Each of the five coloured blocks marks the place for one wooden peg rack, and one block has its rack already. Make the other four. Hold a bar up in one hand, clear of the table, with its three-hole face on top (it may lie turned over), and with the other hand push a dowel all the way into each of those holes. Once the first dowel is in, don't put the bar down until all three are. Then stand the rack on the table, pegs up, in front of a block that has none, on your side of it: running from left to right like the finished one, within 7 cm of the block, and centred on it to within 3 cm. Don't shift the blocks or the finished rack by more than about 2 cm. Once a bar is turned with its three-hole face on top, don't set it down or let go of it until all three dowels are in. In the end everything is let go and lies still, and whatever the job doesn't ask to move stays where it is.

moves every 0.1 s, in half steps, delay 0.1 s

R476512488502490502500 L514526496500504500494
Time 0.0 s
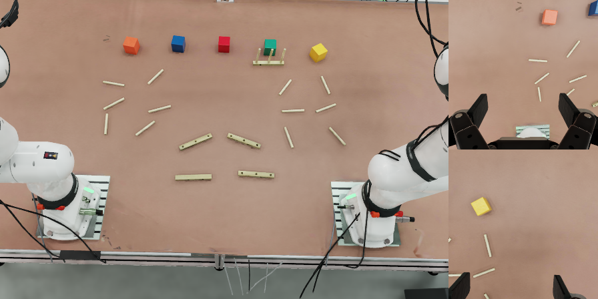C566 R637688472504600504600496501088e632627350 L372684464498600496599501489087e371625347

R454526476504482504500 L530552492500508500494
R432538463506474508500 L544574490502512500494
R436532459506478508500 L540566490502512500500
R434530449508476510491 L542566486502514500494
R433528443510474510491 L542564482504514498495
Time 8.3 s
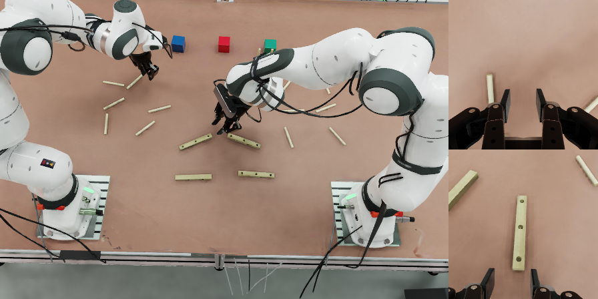C566 R496778393446580474456500590042e592641360 L426777452499600500580501439036e384636371

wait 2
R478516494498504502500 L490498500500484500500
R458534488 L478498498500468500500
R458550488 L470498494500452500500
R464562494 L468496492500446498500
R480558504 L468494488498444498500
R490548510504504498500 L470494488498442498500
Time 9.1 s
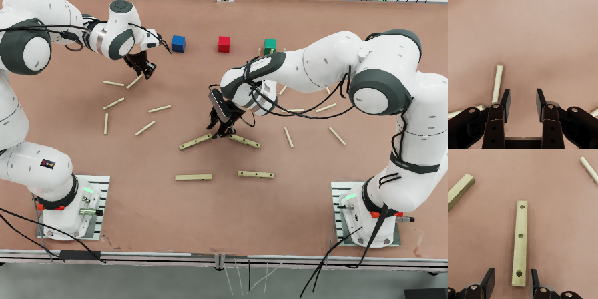C566 R491783390445579472456501590042e589645362 L421778452498600500591502458036e383635370

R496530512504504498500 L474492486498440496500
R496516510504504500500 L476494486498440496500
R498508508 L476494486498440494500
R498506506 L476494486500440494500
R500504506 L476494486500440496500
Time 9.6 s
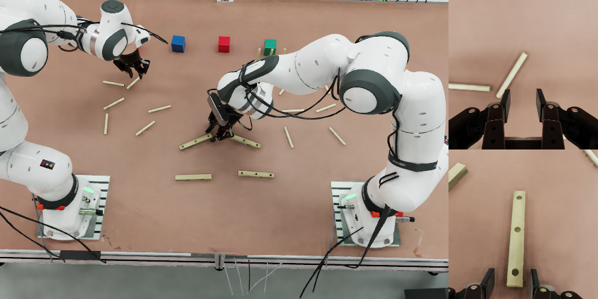C566 R490789391445579473457501590042e585649365 L414777451498600500600502492036e382634367

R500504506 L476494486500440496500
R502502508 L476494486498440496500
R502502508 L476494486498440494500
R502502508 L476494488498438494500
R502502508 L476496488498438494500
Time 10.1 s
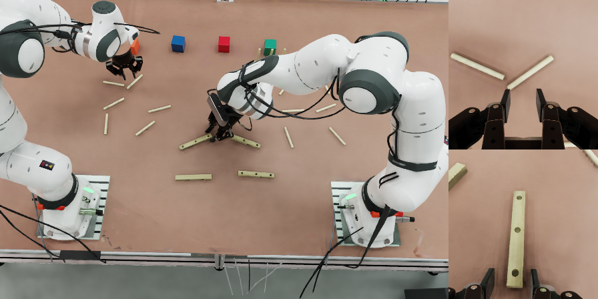C566 R490789390445579473457501590042e585649365 L408777450498600500596502528036e381633365

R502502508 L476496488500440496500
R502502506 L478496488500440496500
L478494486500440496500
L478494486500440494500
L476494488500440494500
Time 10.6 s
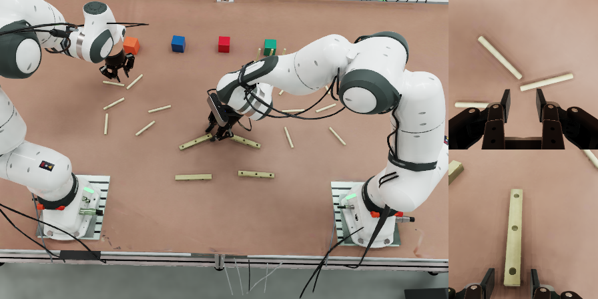C566 R490790391445580475458500591042e585650365 L401777449498600500579502561036e380632363

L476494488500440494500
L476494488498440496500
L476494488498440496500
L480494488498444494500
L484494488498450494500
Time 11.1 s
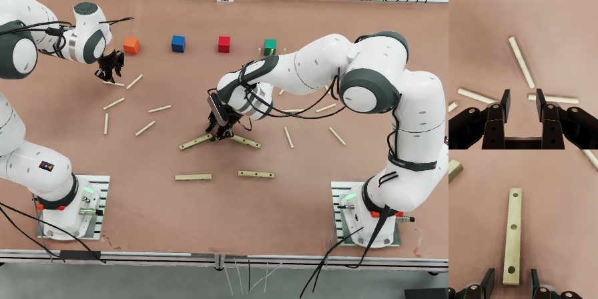C566 R490790392445580475458500591042e585650365 L394776448498600500553501585036e379631362

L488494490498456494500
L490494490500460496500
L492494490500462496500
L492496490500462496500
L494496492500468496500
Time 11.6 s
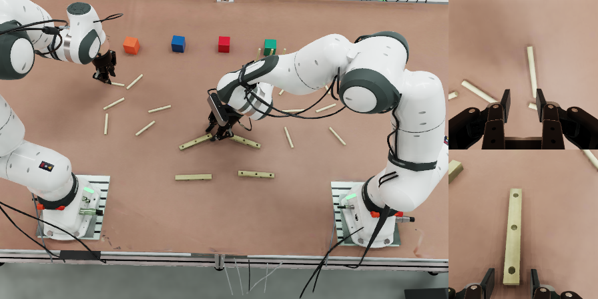C566 R490790392445580475458500591042e585650365 L390776447498600500530501595036e378630360

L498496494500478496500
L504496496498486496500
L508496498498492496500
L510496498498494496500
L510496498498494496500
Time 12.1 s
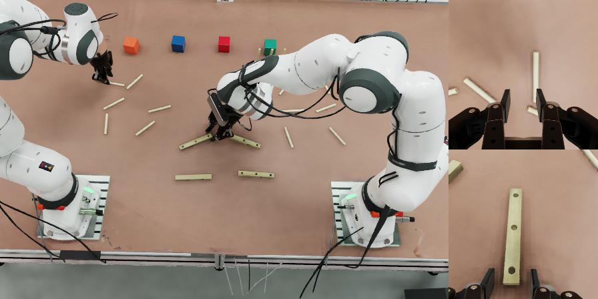C566 R490790392445580475458500591042e585650365 L388776446498600500521501598036e377630360

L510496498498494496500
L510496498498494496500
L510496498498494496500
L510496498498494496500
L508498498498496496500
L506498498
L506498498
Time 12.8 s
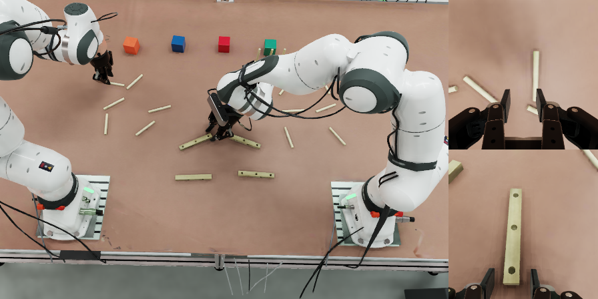C566 R490790392445580475458500591042e585650365 L389776446499600500519500598036e377630360

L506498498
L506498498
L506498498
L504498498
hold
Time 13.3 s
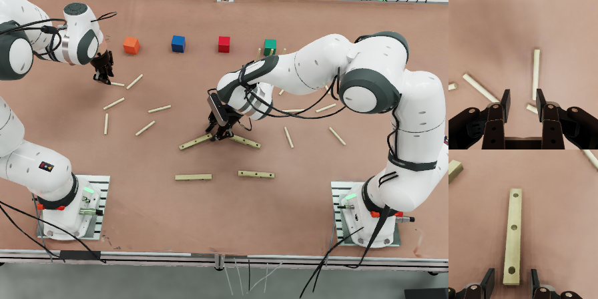C566 R490790392445580475458500591042e585650365 L389776446500600500517500598036e377630360

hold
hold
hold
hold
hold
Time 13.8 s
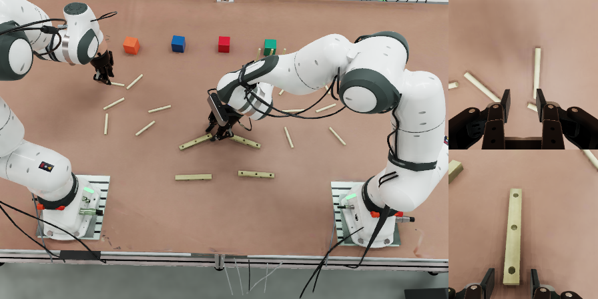C566 R490790392445580475458500591042e585650365 L390775446500600499518501598036e377630360

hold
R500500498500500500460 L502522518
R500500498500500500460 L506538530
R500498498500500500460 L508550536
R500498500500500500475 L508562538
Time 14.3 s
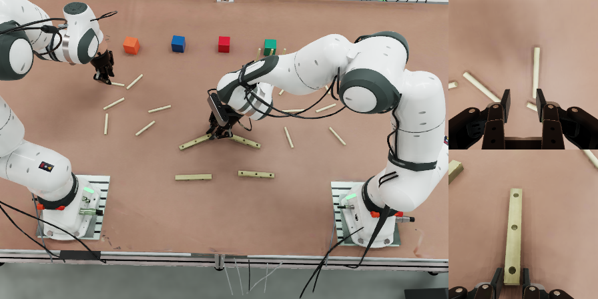C566 R490790391445580474458500591021e585650365 L390776446501600499518501598036e378630361

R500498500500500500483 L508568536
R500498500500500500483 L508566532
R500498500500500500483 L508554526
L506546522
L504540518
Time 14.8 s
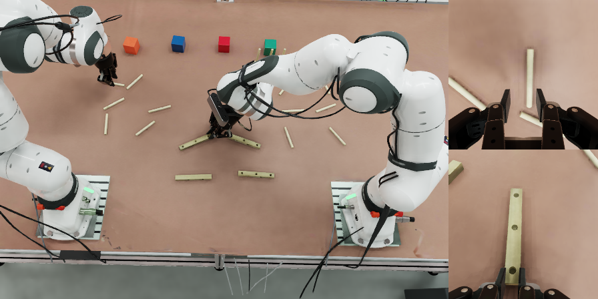C566 R490790391445580474458500591017e585650365 L390783449500600498518502598036e380634368

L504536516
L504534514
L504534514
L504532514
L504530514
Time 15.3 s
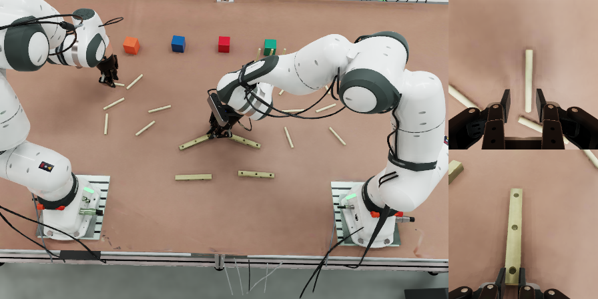C566 R490790391445580474458500591017e585650365 L390786450500600498518502598036e381635370

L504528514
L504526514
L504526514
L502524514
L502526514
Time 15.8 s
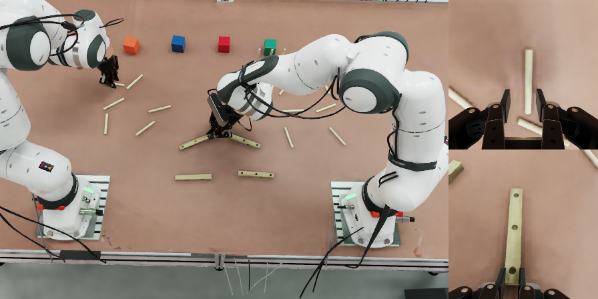C566 R490790391445580474458500591017e585650365 L391787450500600498518502598036e381636371

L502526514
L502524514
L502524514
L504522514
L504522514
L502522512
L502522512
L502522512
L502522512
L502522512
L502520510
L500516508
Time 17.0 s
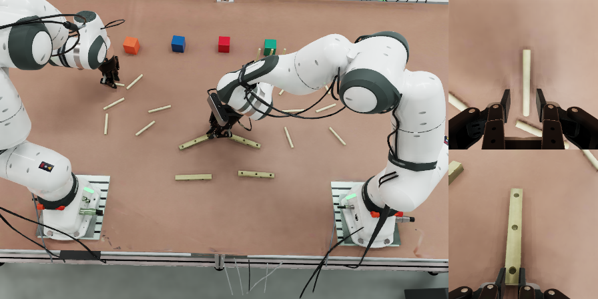C566 R490789391445579475458500591017e585649365 L391789450500600499518501598036e381636372

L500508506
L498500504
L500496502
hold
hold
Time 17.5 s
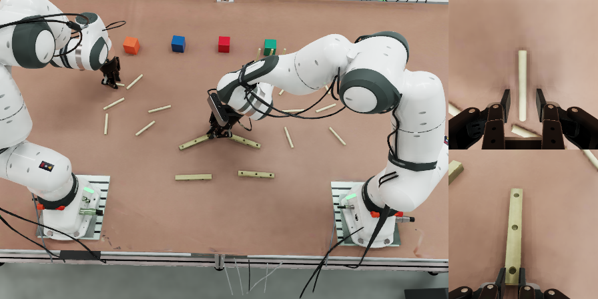C566 R490789391445580475458500591017e586649365 L391791452500600499518501598036e382638374

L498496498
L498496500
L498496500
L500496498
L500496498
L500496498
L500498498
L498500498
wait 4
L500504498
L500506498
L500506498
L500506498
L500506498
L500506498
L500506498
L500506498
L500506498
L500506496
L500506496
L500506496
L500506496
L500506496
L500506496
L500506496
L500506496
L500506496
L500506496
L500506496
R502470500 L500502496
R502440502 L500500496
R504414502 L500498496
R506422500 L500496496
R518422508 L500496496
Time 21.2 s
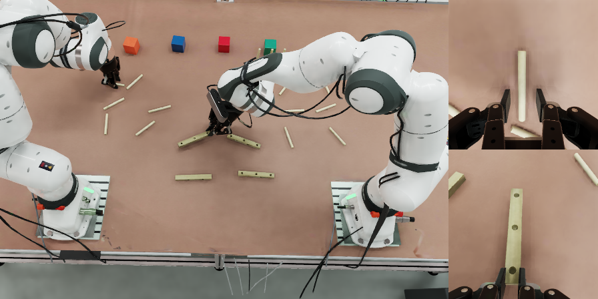C566 R489782392444579474459500591017e588646363 L391791452500600499518501598036e382638374

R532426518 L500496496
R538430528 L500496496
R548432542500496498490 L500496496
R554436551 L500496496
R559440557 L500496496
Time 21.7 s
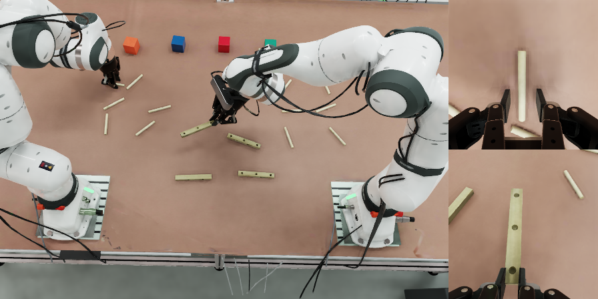C566 R494768396445579474458500591017e596638357 L391791452500600499518501598036e382638374

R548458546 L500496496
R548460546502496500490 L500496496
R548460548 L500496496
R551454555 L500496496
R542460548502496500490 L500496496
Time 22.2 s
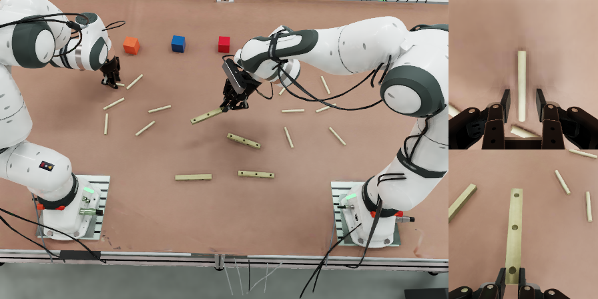C566 R503759405445579473457501590017e603634355 L391791452500600499518501598036e382638374

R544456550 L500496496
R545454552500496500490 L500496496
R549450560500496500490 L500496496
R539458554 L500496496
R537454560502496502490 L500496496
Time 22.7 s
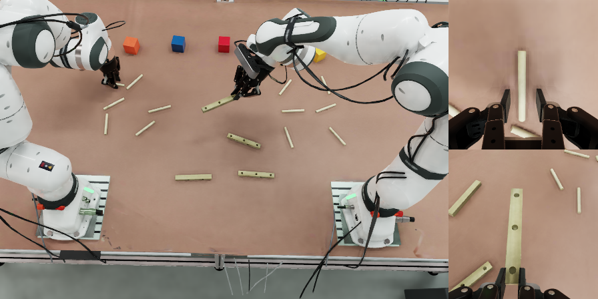C566 R513751413446579471455502589017e609631354 L391791452500600499518501598036e382638374

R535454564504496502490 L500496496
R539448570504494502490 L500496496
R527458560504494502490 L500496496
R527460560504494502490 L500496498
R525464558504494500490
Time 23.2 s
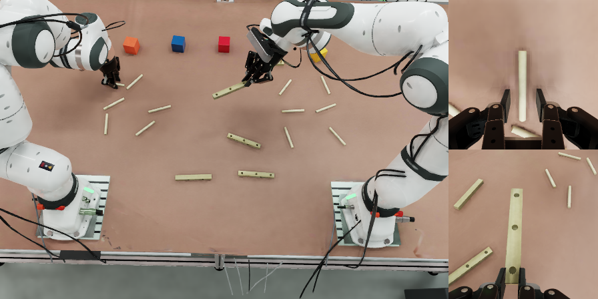C566 R522742421445578471455502589017e613630353 L391791451500600499518501598036e382638374

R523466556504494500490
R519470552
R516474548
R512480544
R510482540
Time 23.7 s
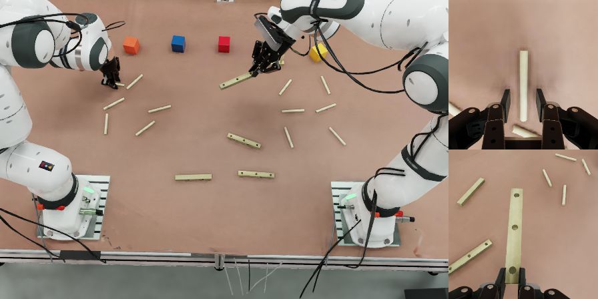C566 R527737427445578470453502588017e615630354 L391791451500600499518501598036e382638374

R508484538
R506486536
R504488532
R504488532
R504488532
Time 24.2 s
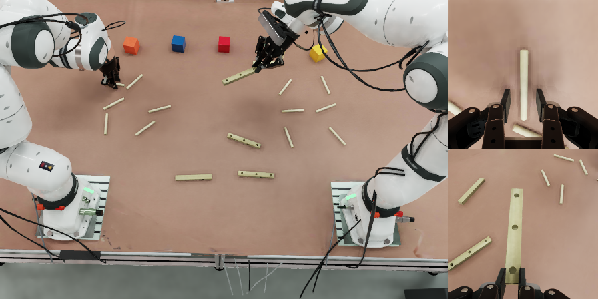C566 R529734429445578470453501588017e616630354 L391790451500600499518501598036e382638374

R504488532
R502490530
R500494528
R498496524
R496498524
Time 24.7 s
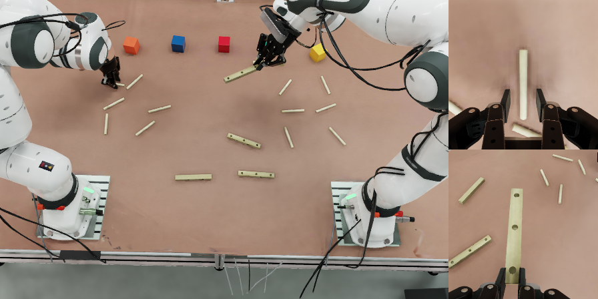C566 R531733431445578470453501588017e616630354 L391790451500600499518501598036e382638374

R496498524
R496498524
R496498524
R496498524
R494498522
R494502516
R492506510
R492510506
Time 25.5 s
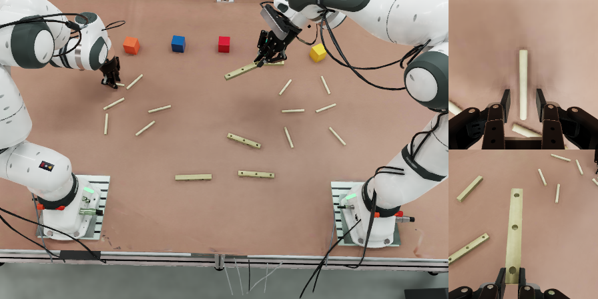C566 R531731433446579471453500588017e617630355 L391790451500600499518501598036e382638374

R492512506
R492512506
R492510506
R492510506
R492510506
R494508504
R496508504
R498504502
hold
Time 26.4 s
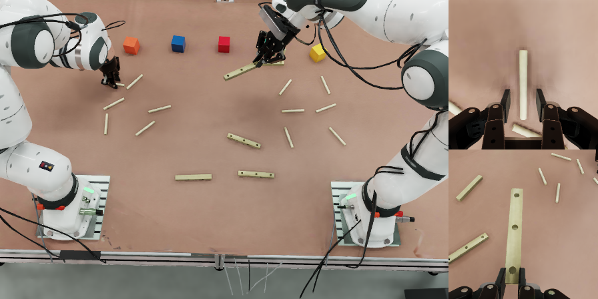C566 R530733433446579470452500588017e616630356 L391790451500600499518501598036e382638374

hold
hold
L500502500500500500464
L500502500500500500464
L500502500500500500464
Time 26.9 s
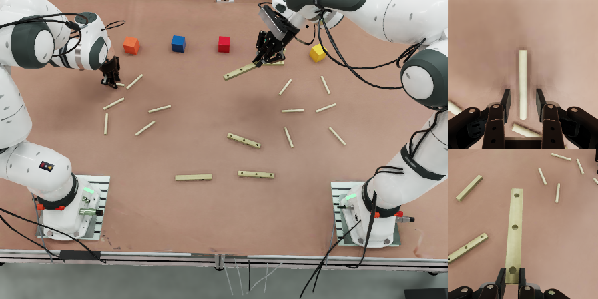C566 R530733434446579470452500588017e616630356 L391790451500600499518501598028e382638374

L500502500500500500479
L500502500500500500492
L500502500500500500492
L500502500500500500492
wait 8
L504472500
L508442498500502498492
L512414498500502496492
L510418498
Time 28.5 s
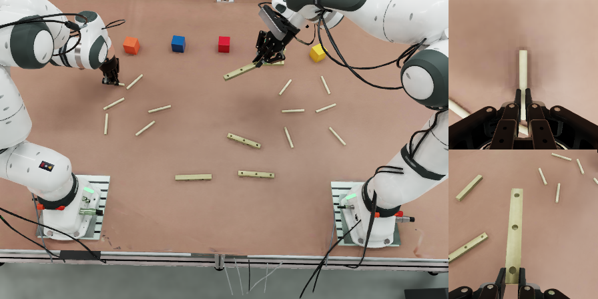C566 R530733434446579470452500588017e616630356 L391788452500600498519501598008e381637372

L530416492498504488492
L548422486494506482492
L568424483492510476492
L560442487494508478492
L566444489494508474492
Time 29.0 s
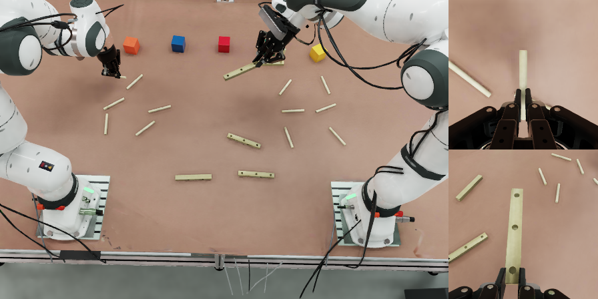C566 R530733434446579470452500588017e616630356 L398775451506600496522503598008e379632365

L570444489492510472492
L580438489492512466492
L570444493494510472492
L572442495494510470492
L578440493492510468492
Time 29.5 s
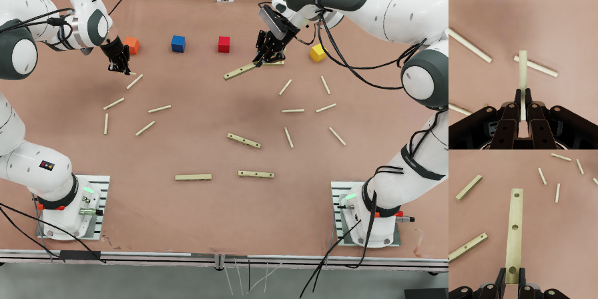C566 R530733434446579470452500588017e616630356 L410768449519598490528505596008e379631362

L586434491492510464492
L572442495494508470492
L574440495494510470492
L580438493494510468492
L588434493492512464492
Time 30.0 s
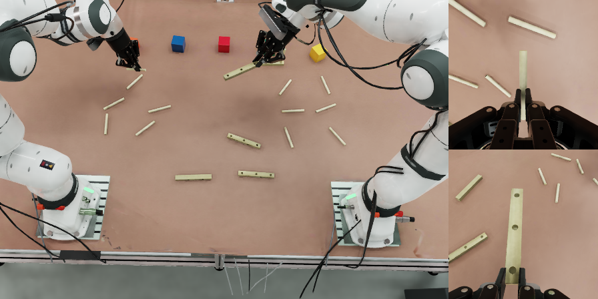C566 R530733434446579470452500588017e616630356 L422759447532593483535506594008e379630361

L574442497494508468492
L576442497494508468492
L580440499494510466492
L588436497492510462492
L576446501494508468492
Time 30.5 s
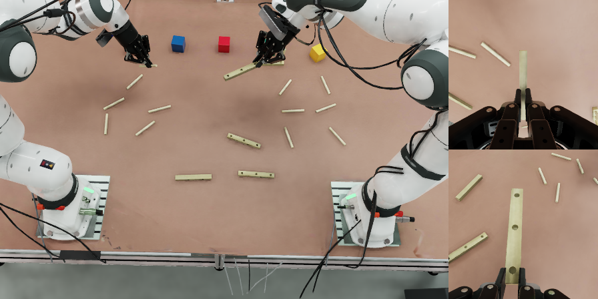C566 R530733434446579470452500588017e616630356 L434751445543587476541505591008e379630361

L578448505494508468492
L582448505492510466492
L592444505490512462492
L578454509492510466492
L582452511492508466492
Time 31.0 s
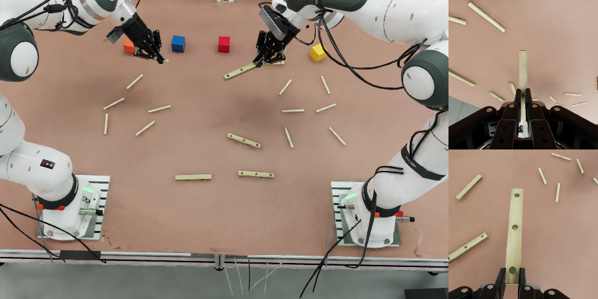C566 R530733434446579470452500588017e616630356 L448741442555577467548503588008e380631362

L586448509492508464492
L594440507492510462492
L578448509494508466492
L580446509494508466492
L584442509492508464492
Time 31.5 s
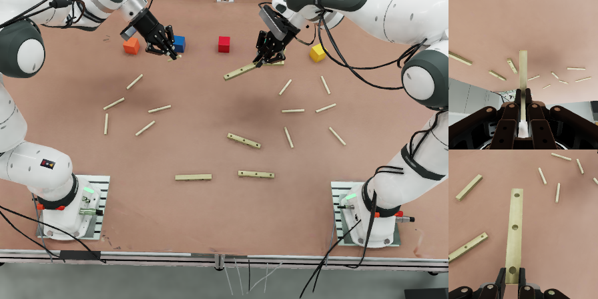C566 R530733434446579470452500588017e616630356 L462733440563566460554500584008e382633367

L592436507490510460492
L578446511492508466492
L580444513492508464492
L584440513492508462492
L592434511490510460492
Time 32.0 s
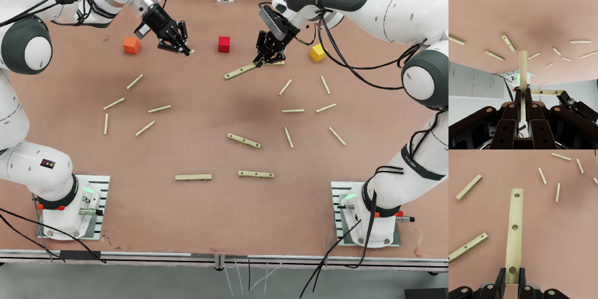C566 R530733434446579470452500588017e616630356 L474725439569554452559497581008e384636371

L578442513492508464492
L580440513492508464492
L582436513492508462492
L590430511490508458492
L576438513492506464492
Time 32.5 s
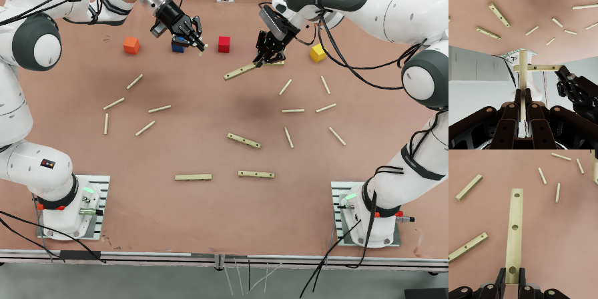C566 R530733434446579470452500588017e616630356 L487717437573540444563492577008e386641377

L578438513492506464492
L582436513490506462492
L590428511490508458492
L576438513492506464492
L582448505492504466492
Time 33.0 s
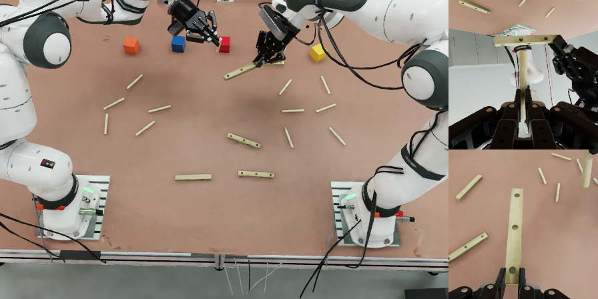C566 R530733434446579470452500588017e616630356 L500708435574525438566486573008e389647383

L588454497492504468492
L588468485494502472492
L588480475496500476492
L580490475498498482492
L572496481498494484492
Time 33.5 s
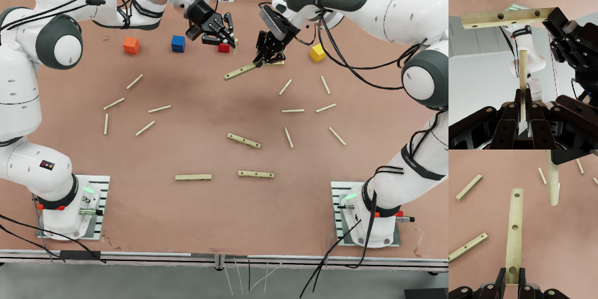C566 R530733434446579470452500588017e616630356 L513706430573515433569482570008e394652387

L556492493500492486492
L544494500500492488492
L534498506500492488492
L528504510500490488492
L526508512500490488492
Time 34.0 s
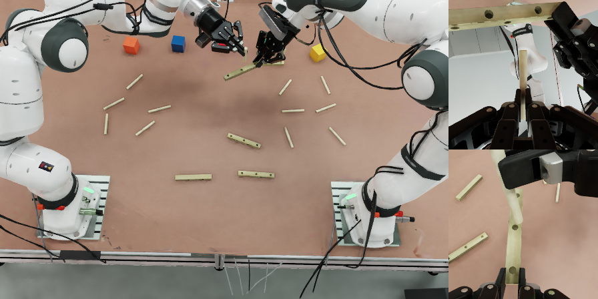C566 R530733434446579470452500588017e616630356 L520708425572515432569482570008e397654387

L524502512498490488492
L522502512498492488492
L520500512498492488492
L520498514500492488492
L520500514500490488492
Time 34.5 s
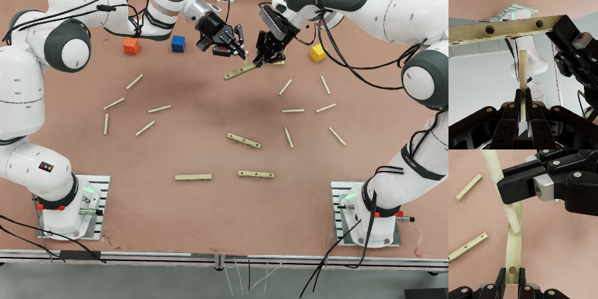C566 R530733434446579470452500588017e616630356 L520712425572514432569482570008e397655388

L520500514500490488492
L520500514500490488492
L518496512500492490492
L518492512500492490492
L518488512500492490492
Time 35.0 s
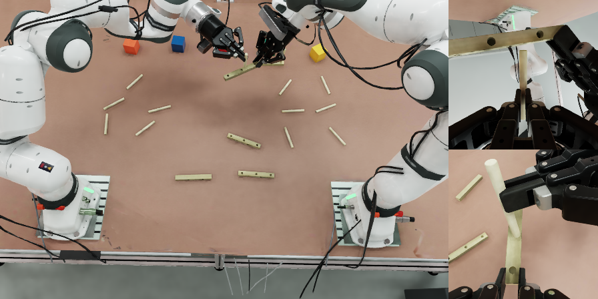C566 R530733434446579470452500588017e616630356 L520715425572514432569481570008e398657389

L518486512500492490492
L518486512500492490492
L518486514500492490492
L518486514500492490492
L518486514500492490492
L518486514500492490492
L518486514500492490492
L516486512500492490492
L512490508500494492492
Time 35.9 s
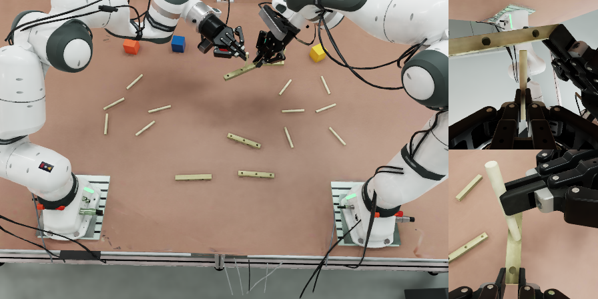C566 R530733434446579470452500588017e616630356 L522714426574512434567480571008e398657389

L506494504
L502496502
hold
hold
hold
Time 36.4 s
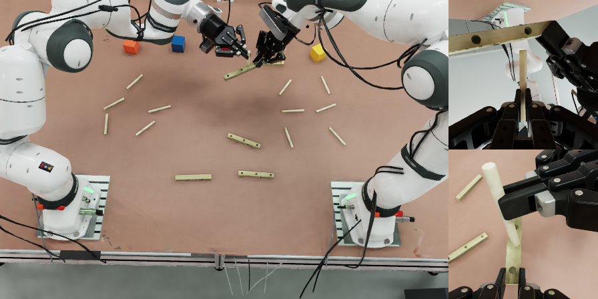C566 R530733434446579470452500588017e616630356 L523713427575511435566478572008e398657389

hold
hold
hold
hold
hold
hold
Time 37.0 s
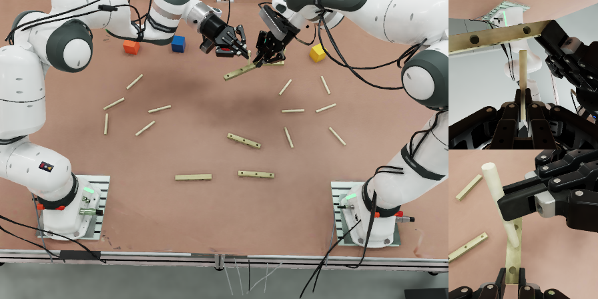C566 R530733434446579470452500588017e616630356 L523713427575510435565478573008e398657389

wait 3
L482498490
L464496480
L446492471
L434488463
L430482459
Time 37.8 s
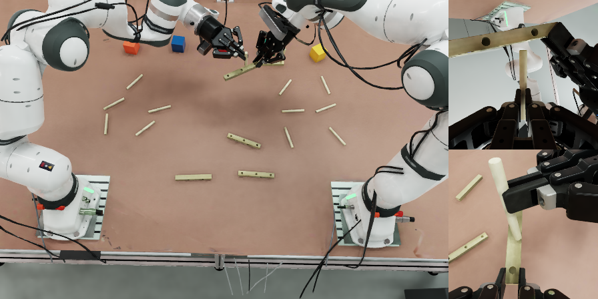C566 R530733434446579470452500588017e616630356 L520714426576510436565478573008e396655388

L434482459
L444482463
L454486468
L462488472
L468488476
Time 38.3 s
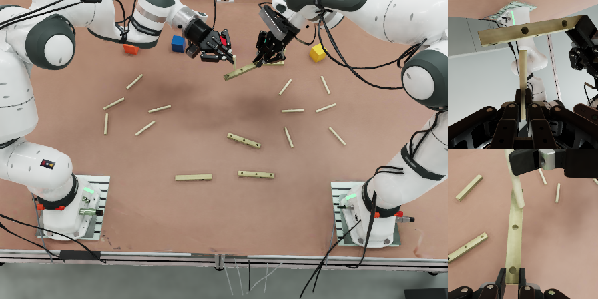C566 R530733434446579470452500588017e616630356 L510713421576511436565478573008e391648383

L470488478
L476490482
L478494486
L484498490
L488500492
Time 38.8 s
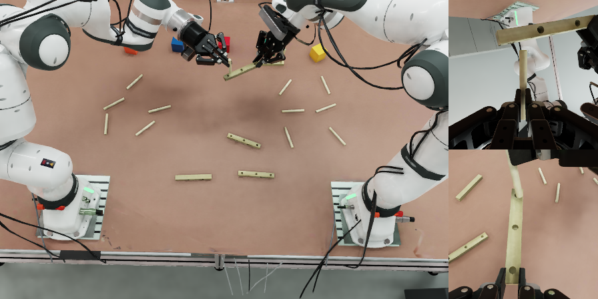C566 R530733434446579470452500588017e616630356 L507714418576511436565478573008e390645381

L490496494
L492494496
L492492498
L492492498
L492492498
L492490498
L492490498
L492490498
L492490498
L492490498
L492490498
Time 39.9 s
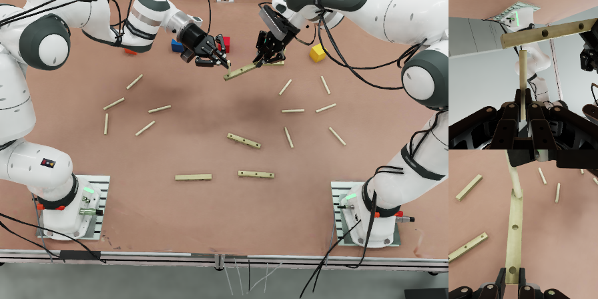C566 R530733434446579470452500588017e616630356 L507714418576511436565478573008e389645381

L494492498
L496496498
hold
hold
hold
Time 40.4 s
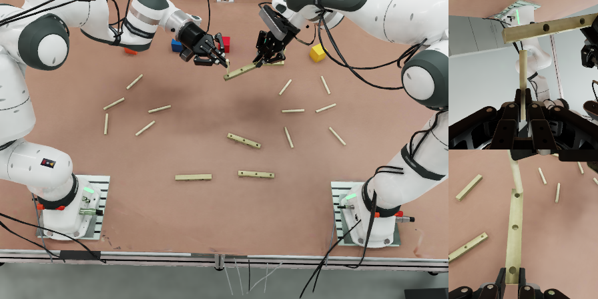C566 R530733434446579470452500588017e616630356 L506713418576510435565478573008e389645381

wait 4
L502502500
L504504500
L504506500
L502508500502500500492
L502510502
